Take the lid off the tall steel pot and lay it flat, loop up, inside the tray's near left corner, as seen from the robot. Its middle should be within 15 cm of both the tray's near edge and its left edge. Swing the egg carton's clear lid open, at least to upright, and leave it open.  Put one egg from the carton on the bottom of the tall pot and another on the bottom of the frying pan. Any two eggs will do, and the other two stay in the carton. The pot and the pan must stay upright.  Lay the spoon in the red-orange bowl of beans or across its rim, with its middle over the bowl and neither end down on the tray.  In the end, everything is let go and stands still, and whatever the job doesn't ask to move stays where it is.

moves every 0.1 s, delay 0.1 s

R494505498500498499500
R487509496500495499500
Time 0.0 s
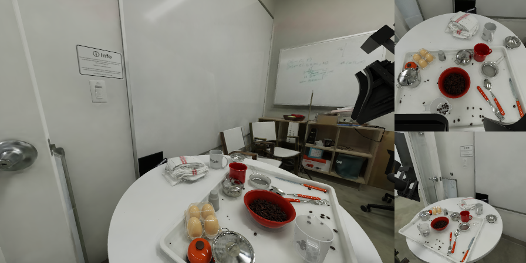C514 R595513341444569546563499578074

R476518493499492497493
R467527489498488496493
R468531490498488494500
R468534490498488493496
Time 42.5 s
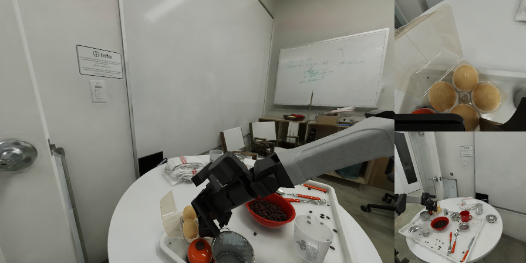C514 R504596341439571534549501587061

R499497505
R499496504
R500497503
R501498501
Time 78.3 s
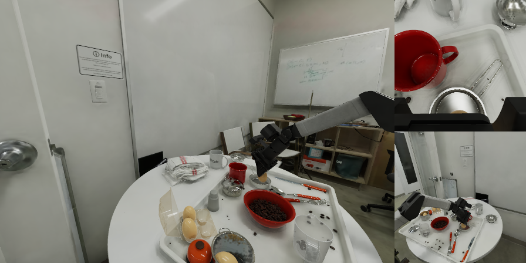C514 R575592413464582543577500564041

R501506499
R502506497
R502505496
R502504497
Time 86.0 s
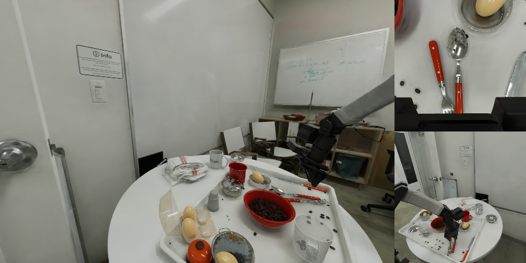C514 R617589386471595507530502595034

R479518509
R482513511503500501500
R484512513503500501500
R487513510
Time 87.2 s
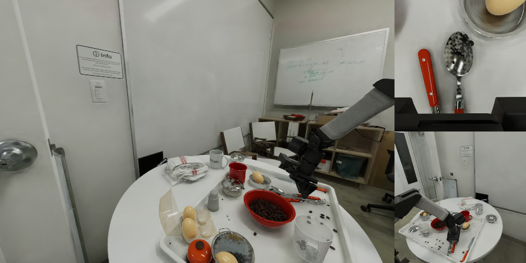C514 R611603388470595506529503596034

R493504504
R493501505
R493501505
R493501505
R493501504
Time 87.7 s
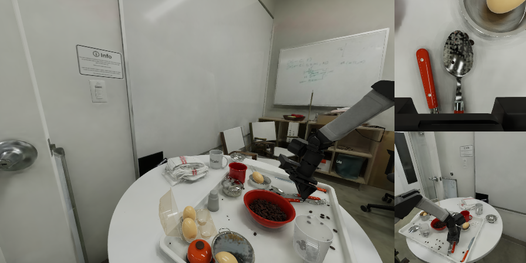C514 R610604388470595507529502596034

R494501503
R497501501
hold
hold
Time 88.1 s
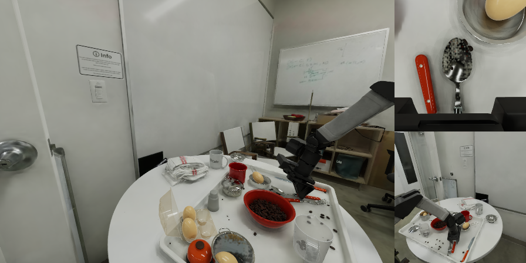C514 R609604389470595508529502596034

hold
R501501500500500500492
R501501500500500500492
R501501500500500500483
R501501498500500499486
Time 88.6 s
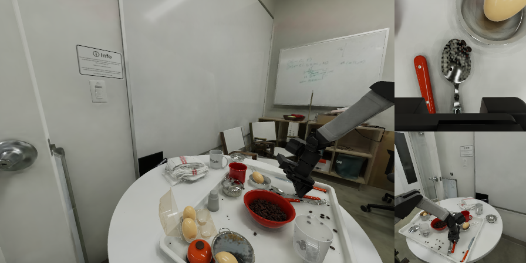C514 R609604389470595508530501596020

R502501499500500500487
R502501499500500500492
R502501499500500500495
R502501499500500500495
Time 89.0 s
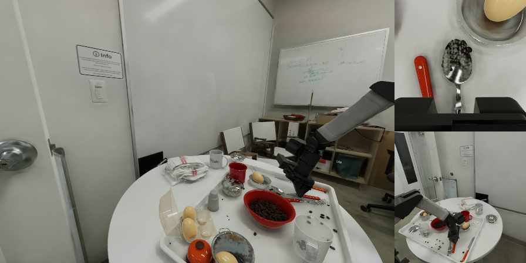C514 R608604389470595508530501595011

R499487505502500501490
R497474510505500502490
R496455513507500503490
R494436516508500504490
R494418513509500504490
R495427510507500503490
R496426504506500502490
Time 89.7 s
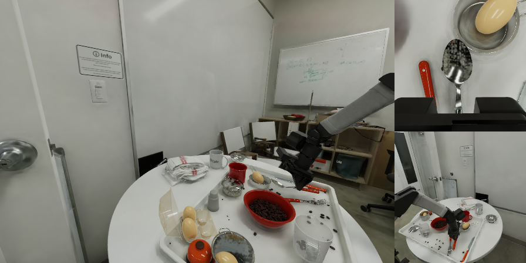C514 R607594392468594513530497595011

R494439489500500499490
R490446474496500497490
R480457465495500497490
R473466462496500497490
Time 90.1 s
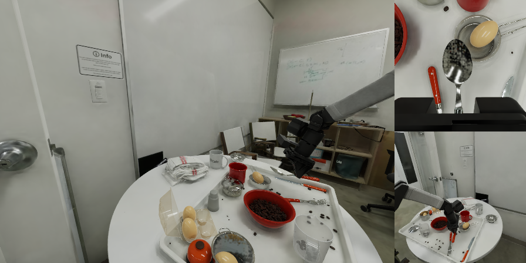C514 R604582391468594513529496596011

R472473462497501497490
R474480463497502496490
R477485464497503495490
R478488465497504495490
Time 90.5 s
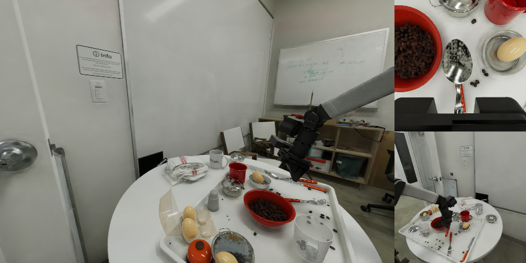C514 R593580380471595508526499597011

R478490464497504495490
R477491464497504495490
R479493467498504495490
R487493477498504496490
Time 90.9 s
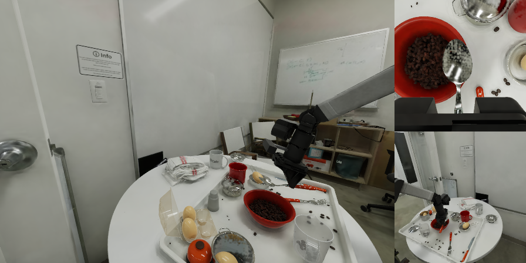C514 R582580367475597506526500597011

R490493483498504496490
R493493486498504496490
R493495486499503496490
R494497483498502496490
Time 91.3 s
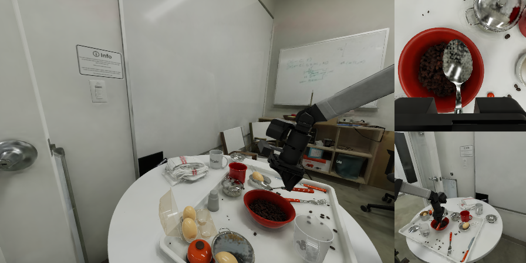C514 R577579364476597507528500596011

R495497483498502496490
R499497487498502496490
R501496491498502497490
R501496492498502497490
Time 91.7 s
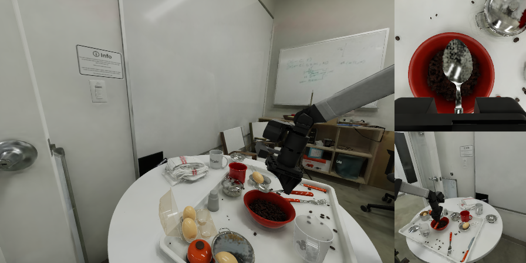C514 R574579360477597507528500596011

R499496491498502497490
R498496489498501497490
R499496489498501497490
R502496491498501497490
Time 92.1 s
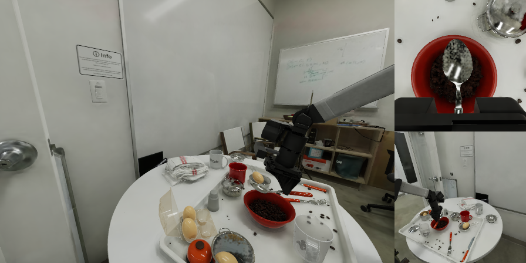C514 R572579359478597507529500596011

R504497494498501497490
R505497496499501497490
R506497496499501497490
R505497497
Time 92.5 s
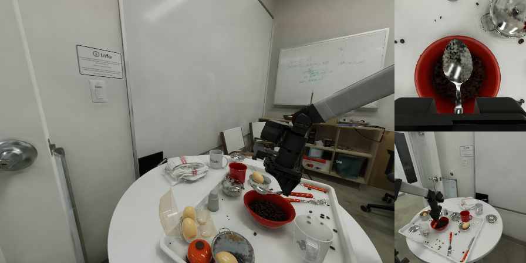C514 R572579358479598506529500596011

R503497497
R501497499
R499497500
R498497500
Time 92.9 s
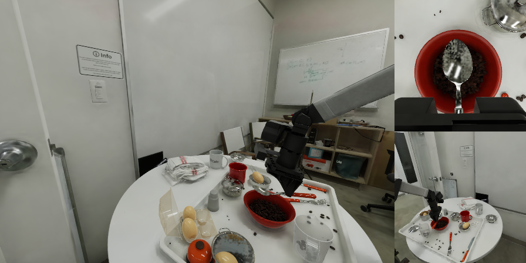C514 R573579357481598505530501596011

R498497501
R498497501
R498497501
R498497501
R499498501
R499498501
R499498501
R499498501
R499498501
R499498501
R499498501
R499498501
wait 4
R499504500499500498490
R499509500499500495490
R500519500497500491490
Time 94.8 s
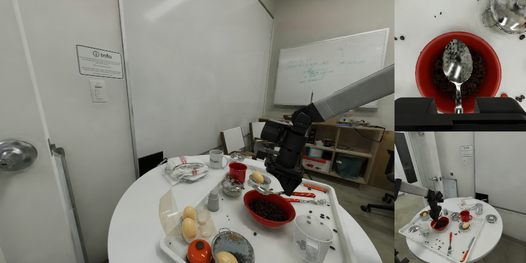C514 R572577358480598506529500596011

R504531496495500487490
R512540490493500485490
R518540487492501483490
R518533488493501485490
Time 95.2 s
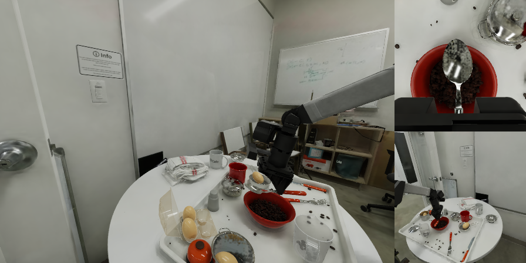C514 R569580360485599506529499596011

R513527492494501487490
R511523492495500489490
R511523492495500491490
R513525490496500492490
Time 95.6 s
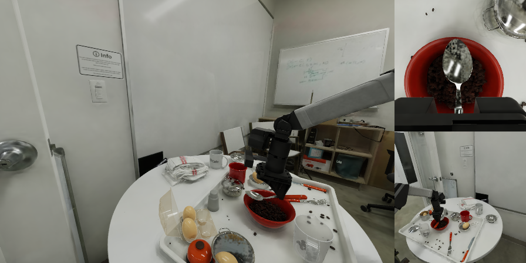C514 R569584360492600504529499596011

R513526490496500492490
R513527491496501493490
R512527491496501493490
R512524492496500494490
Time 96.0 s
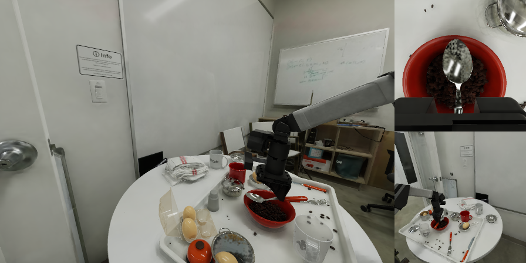C514 R569585359493600503529499596011

R511522493496500494490
R510520493497500495490
R510520493496500495490
R510520493497500495490
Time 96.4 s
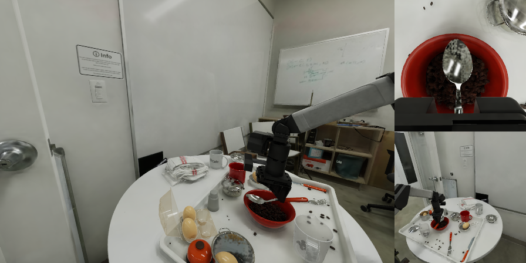C514 R570586359494600503529499596011

R510519493497500495490
R507513495498500496490
R505506497
R503501498
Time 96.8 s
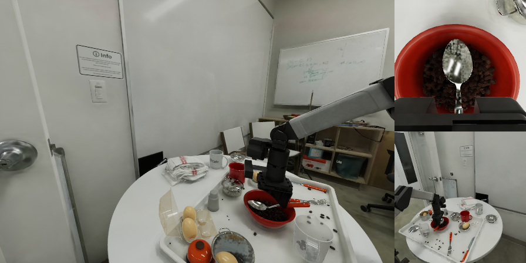C514 R572591358498600500529500596011

R502499498
R502499498
R502500498
R502500498
R502500498
R501499499
R501499499
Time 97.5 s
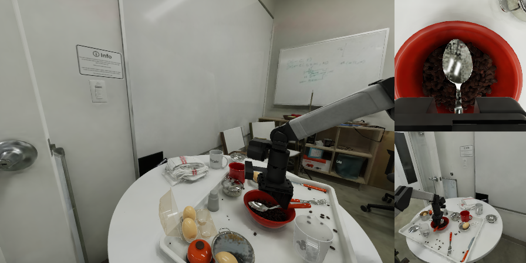C514 R572591357499600500529500596011

hold
R499498501
R498498501
R498498501
